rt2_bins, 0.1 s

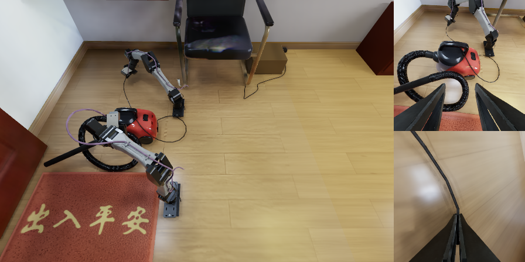R 455 -686 44, 55 22 -80, 80 -41 44, 3. L 250 74 340, 6 -80 -60, -100 -9 2, 50. Camera -146 661 1146, 0 -57 -82, -100 0 0

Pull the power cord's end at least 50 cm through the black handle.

0 128 128 128 128 129 128 255 128 128 128 128 128 128 109
